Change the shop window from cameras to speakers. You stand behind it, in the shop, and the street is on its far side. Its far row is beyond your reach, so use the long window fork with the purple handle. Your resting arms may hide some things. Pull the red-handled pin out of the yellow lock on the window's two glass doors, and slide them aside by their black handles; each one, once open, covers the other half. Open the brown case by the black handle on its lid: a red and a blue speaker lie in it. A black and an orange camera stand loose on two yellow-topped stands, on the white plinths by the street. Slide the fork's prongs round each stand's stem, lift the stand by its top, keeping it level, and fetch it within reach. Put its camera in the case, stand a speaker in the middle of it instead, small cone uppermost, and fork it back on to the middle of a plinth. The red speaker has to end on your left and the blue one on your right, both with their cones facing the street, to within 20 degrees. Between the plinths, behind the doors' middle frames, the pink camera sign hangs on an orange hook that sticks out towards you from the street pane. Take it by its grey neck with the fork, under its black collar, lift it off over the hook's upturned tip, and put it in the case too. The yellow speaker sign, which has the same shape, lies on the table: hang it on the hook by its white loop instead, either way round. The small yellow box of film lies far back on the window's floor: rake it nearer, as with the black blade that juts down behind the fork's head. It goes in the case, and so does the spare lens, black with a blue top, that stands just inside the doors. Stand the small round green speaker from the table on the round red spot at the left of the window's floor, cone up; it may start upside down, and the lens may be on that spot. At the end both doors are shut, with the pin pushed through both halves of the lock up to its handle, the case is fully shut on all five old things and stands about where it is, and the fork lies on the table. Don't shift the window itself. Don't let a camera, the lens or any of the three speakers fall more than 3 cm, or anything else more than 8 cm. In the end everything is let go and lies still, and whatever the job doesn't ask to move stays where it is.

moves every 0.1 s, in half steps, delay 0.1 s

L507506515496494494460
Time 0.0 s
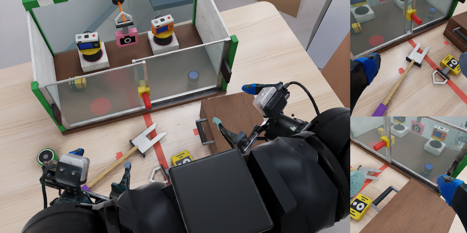C561 R530646340427528563562489577093e588612261 L468648311527534590596495473093e463613214

L512514530492486488460
L522516544490482481460
L525518552487480478475
L528520557488478476488
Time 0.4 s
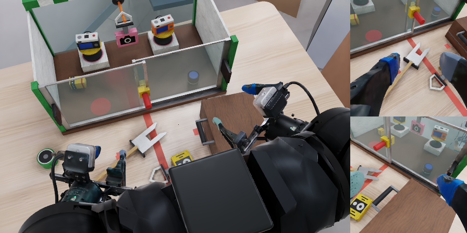C561 R530646340427528563562489577093e588612261 L471651317522538590597486482042e466618218

L528522557488478476500
L528524555486478475500
L526522557485478477500
L528522557485480477500
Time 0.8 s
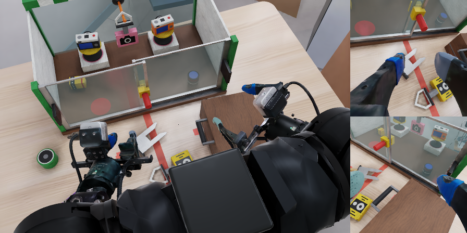C561 R530646340427528563562489577093e588612261 L476655328514545588595469500035e473627228

L527522555485480477500
L517516534490488486500
L515514529493490489500e491510531
L512518530492488488500e483510534
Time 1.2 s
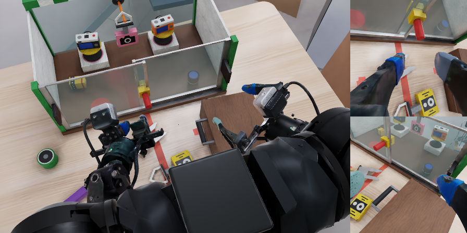C561 R530646340427528563562489577093e588612261 L480659337510550586589457514035e480633238

L514514531493492491500
L511512528495492492500
L509508516496494494500
L506508513e479502516
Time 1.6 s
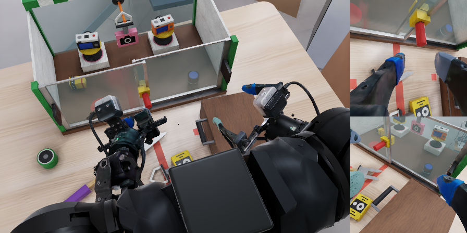C561 R530646340427528563562489577093e588612261 L482662342508553584586453522035e478634244

L504508512497498497500e473502515
L501508513
L503508514499496497500
L503508514497496497500
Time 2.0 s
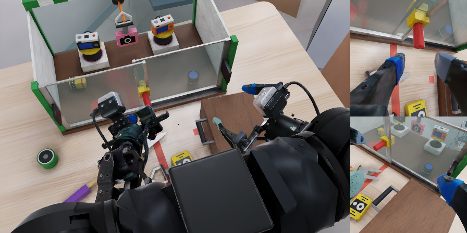C561 R530646340427528563562489577093e588612261 L483663345508554584584452523035e475635247

L505506515497496497500e485502518
L503504510e476500512
L501502503
hold
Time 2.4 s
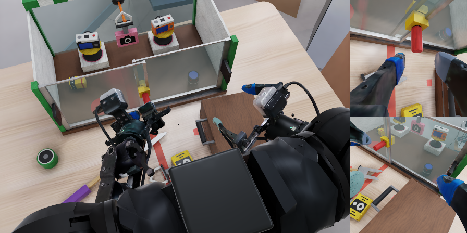C561 R530646340427528563562489577093e588612261 L484664347507555583583450526035e474635250

hold
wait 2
L500508517
L501516530
L500514523
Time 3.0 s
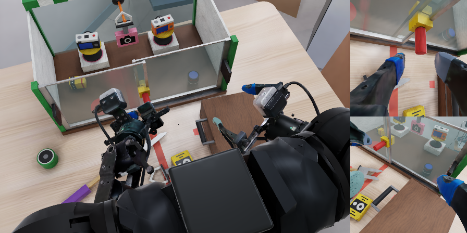C561 R530646340427528563562489577093e588612261 L483665349506556583583451527035e473635251

L504510518501502498500e485500522
L503510520e481498523
L499512519
L497510514
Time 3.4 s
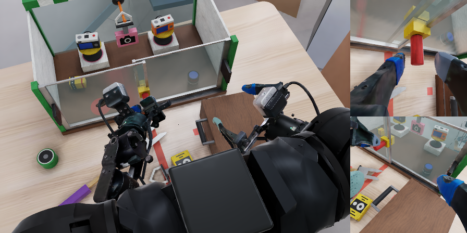C561 R530646340427528563562489577093e588612261 L484667353508555583583450525035e472635256

L500508511
L501506513
L503506514e487498519
L503506514e484496520
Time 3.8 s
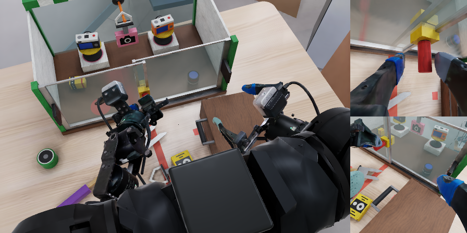C561 R530646340427528563562489577093e588612261 L483669356507555583583450526035e471635259

L499506508
L497506501
hold
L500502500498500499471
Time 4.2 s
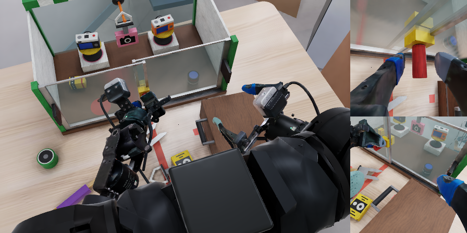C561 R530646340427528563562489577093e588612261 L484669357508555583583450525035e470634261

L500502500498500499471
L500500500500500500485
L500500500500500500490
L501500498500500500490
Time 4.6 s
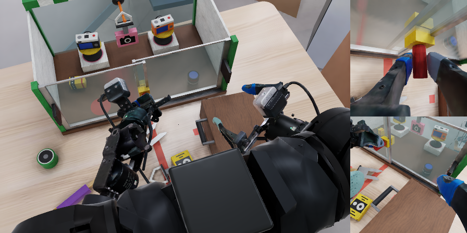C561 R530646340427528563562489577093e588612261 L484669358508555583583450525016e469634261

L501500498500500500490
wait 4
R496508499493508497460 L505500481
R491518496484516492460 L513502460
R482520491478520492460 L518502447
R480520490475524493466 L518500445
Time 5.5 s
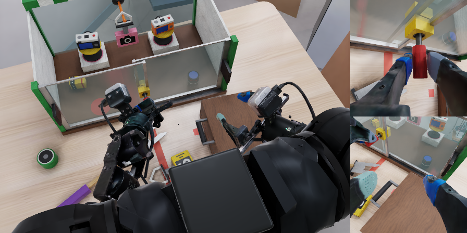C561 R530650340434537565567491573054e586613260 L485669353508555583582450526016e470635257

R478520490475526493479 L515502448
R478518492477526493492 L514502452
R477518493477524493500 L499502461499504504490
R476518495475524493500 L488504470496508505490
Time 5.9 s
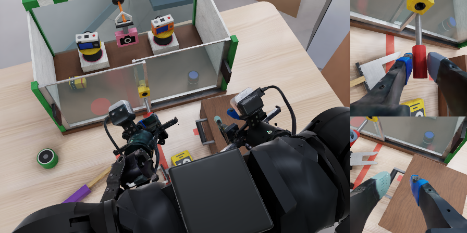C561 R527656337450555567579498561027e580617257 L487670343508555583583450526016e469634248

R476516495477524493500 L461512473495512513490
R475514497481524495500 L444520473496514518490
R481506499488516498500 L456516479497510514490
R480506501487514500500 L452516484494510515490
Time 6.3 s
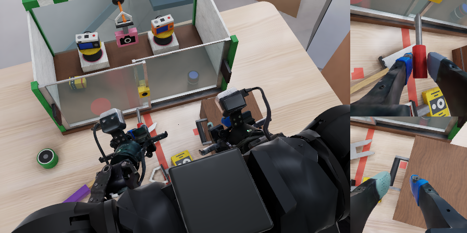C561 R524660335465569563588501548027e571622257 L480672338509559580589460520016e462632244

R485514499483518494500 L444522483493514519490
R481512499484516496500e479522526 L437522485495512519490
R481516499484516496500e484520532 L436518489497512520490
R485520501486514493500 L434520488494514521490
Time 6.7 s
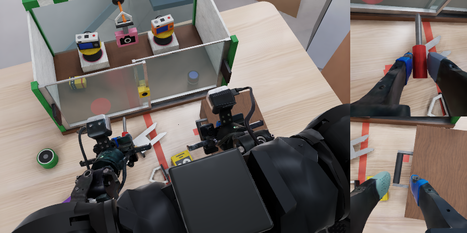C561 R521663334475578558593503536027e565626260 L471677334509563577595470513016e455629243

R484516503487512495500 L437518491495512519490
R483518504490510498500 L437520491497512520490
R485524507493510497500e490514533 L434524488496514522490
R488524504493508497500e497512531 L438522488494512521490
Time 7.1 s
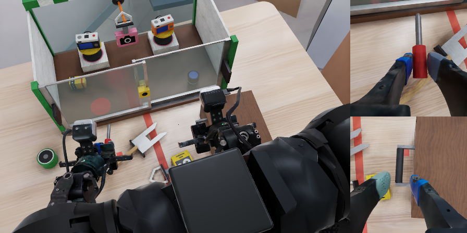C561 R520668334484583553596501528027e561629264 L459681331507567573599484505016e449626243

R493512506 L448522491496510518490
R499502504 L457524495497510514490
L462526492497508514490
L477512498499506508490
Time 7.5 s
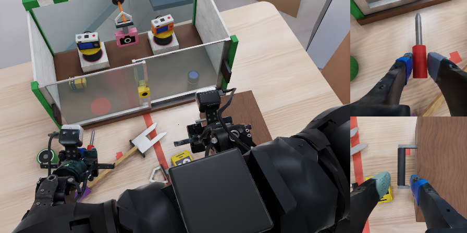C561 R518670335486585551597501526027e561630267 L448686329503570571600496499016e446624244

L489514500
L493518502
L494522500499502502490
L499518502
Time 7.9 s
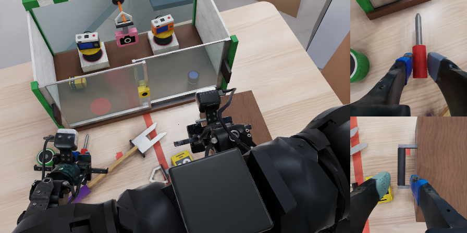C561 R518670335486585551597501526027e561630267 L444690328502571570600500497016e446624246

L501514503
L501514503
L503514503
L503514503
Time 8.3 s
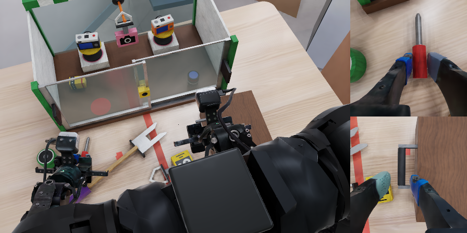C561 R518670335486585551597501526027e561630267 L444693328502571570600500497016e446625247

L503508503
L503504503
Re505500508 L504504501
Re505500508 L503504499
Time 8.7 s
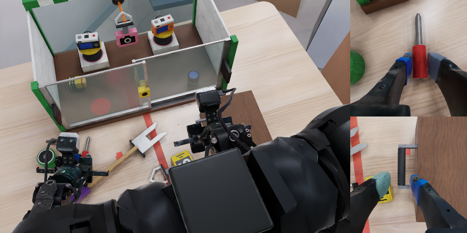C561 R518670335486585551597501525027e561630267 L443694329502570571600500497016e447625248

L503502497
L505504498
L504502500
L504502500
L503502497
L503502497
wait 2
R496522509 L503502499499500502514
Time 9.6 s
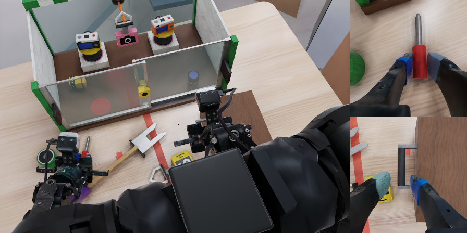C561 R518670335486585551597501526027e562630268 L443694329502570571600501496016e447625248

R494544517 L502502501499500502513
R496550518 L501498503500500500509
R497544518 L492494504
R498524512 L490474492
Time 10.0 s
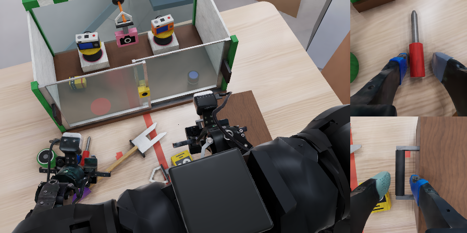C561 R517677337486585551597501526027e561631270 L445695328503571570600500495028e447625248

R502510505 L494452481
R506504502499502497474 L494450470499506502500
R506502502499502497474 L497456467499514502500
R499500502500502500488 L492468454497524501500
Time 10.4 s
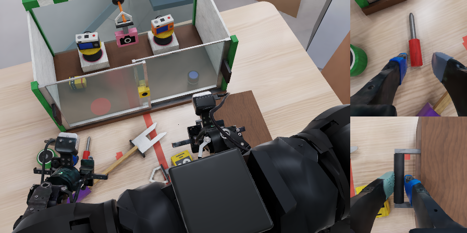C561 R518680338487585551597500525012e560631271 L445688324505572569600501492028e443621242

R500500500500500500490 L487474444495534502500
R500500500500500500490e508500507 L477482440492536504510
R500500500500500500490e508500507 L474486443492538504510
L473492441494538504505
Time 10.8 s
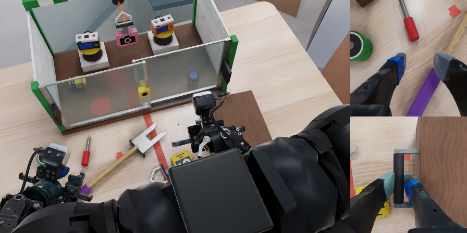C561 R518680338487585551597500525011e560631271 L443683313521574564595501468035e436611237

L469498439492536505500
L476504440490534503500
L478504451493530502500
L479500464495522502500
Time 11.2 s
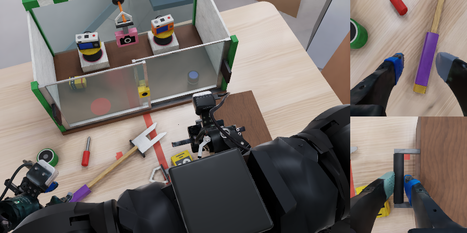C561 R518680338487585551597500525011e560631272 L438682302535578553583501444038e432605237

L482502474497516503500
L487504478499516504500
L487504482497514501500e488486515
L488502487497510501500e487486517
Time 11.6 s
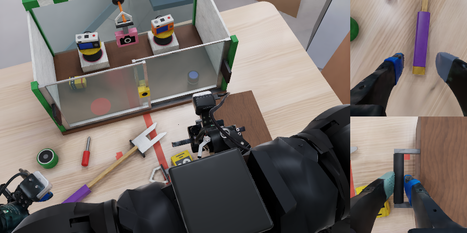C561 R518680338487585551597500525011e560631272 L436683296540579546575501434038e431603237

L488502493499506504500
L495504496
L495508496499504502500
L496512494499508502500
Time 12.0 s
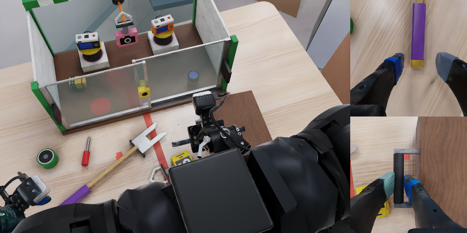C561 R518680338487585551597500525011e560631272 L435684294541581543572500430038e430602239

L496510499500506500500
L500506500e495498513
Le494492511
hold
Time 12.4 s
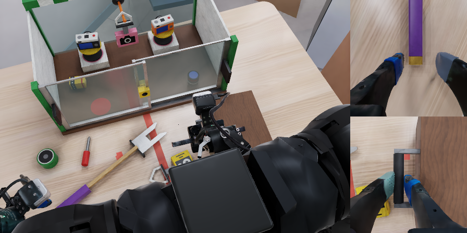C561 R518680338487585551597500525011e560631272 L435686293543581540569499428038e430603241

L492496505
L494496504
L496496505
L497498501
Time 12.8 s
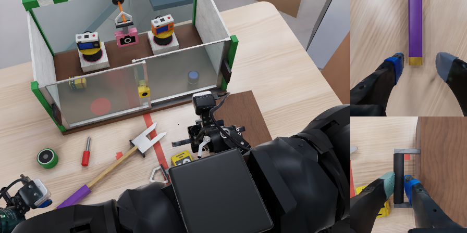C561 R518680338487585551597500525011e560631272 L435686293543581540569499428038e430602242

hold
hold
R510474502
R519446505
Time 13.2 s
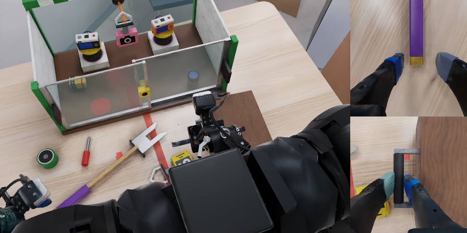C561 R518679338487585551597500525011e561631272 L435686293543581540569499428038e429602242

R534428511
R543424516
R551426517
R558430517e530490505
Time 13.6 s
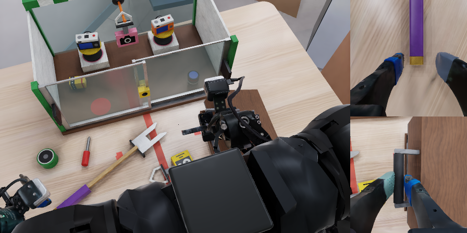C561 R524666340487586550597501525012e566630273 L435686293543581540569500428038e429602242

R567438521e535488504
R573444521
R577452522
R579462523506502496490
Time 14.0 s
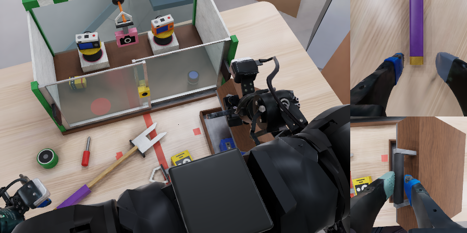C561 R536655343484586549597503525011e572628275 L435686293543581541569500428038e429602242

R561474519504502495490
R564482517502502494490e548470503
R573484521e553464501
R568488519505502493490
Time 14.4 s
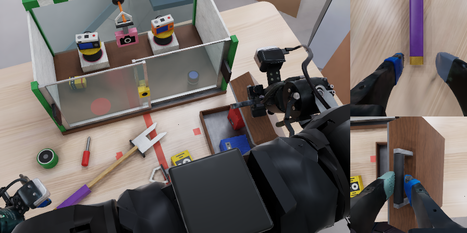C561 R547650346483585549597504525011e580624275 L435686293543581541569500428038e429602242

R570496520505502493490
R576500520
R568502517501504496490e530474494
R566512516500504496490e527474495
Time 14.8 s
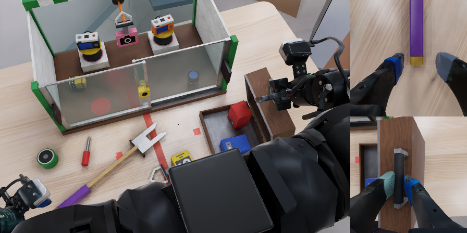C561 R558649349484585551596503526011e585620274 L435686293543581541569500428038e429602242

R575516517
R565516514500504496490
R558520511
R554524510
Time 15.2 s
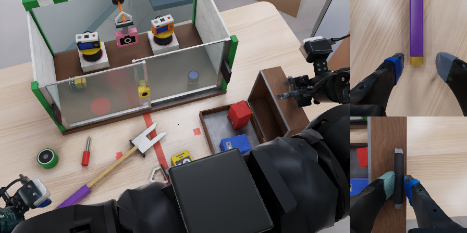C561 R570651352485584552596501527011e589616273 L435686293543581541569500428038e429602242

R545520506
R535518504
R532518506
R531518503
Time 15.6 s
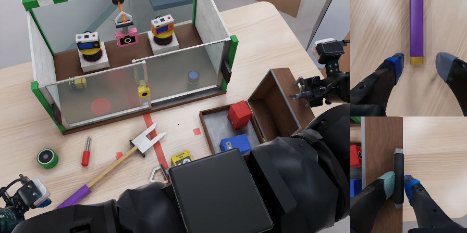C561 R577655354486584552596500526011e589615274 L435686293543581541569500428038e429602242

R521512501
R516510502
R516510502
R516510502
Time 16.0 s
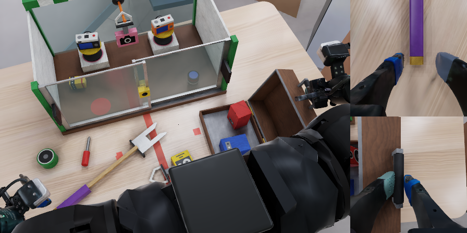C561 R580657355486584552597501525011e590615274 L435686293543581541569500428038e429602242

R516510502
R516512502
R515510501
R511508500
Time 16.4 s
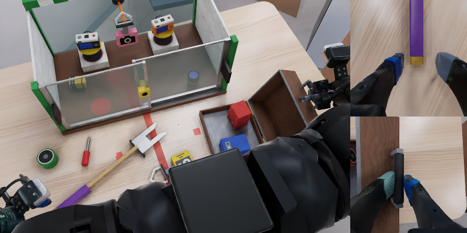C561 R583659355486584552597501525011e590615274 L435686293543581541569500428038e429602242

R507504498
R505502498
R505502498
R504502500
R504502500
R503502497
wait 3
R500500500500500500516
R500500500500500500516
